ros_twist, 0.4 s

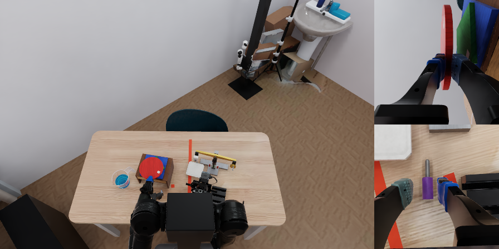R 265 -71 53, 56 -15 -82, -26 -97 0, 31. L 251 199 168, 99 -16 -2, -2 -2 -100, 8. Camera -180 -2 1279, 57 1 -82, 1 -100 -1

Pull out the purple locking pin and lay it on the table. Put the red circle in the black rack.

right_twist: {linear: {x: 0.000, y: -0.001, z: 0.005}, angular: {x: 0.00, y: 0.00, z: 0.00}}
right_gripper: {position: 0.032}
left_twist: {linear: {x: -0.002, y: 0.001, z: -0.004}, angular: {x: 0.00, y: 0.01, z: 0.00}}
left_gripper: {position: 0.000}
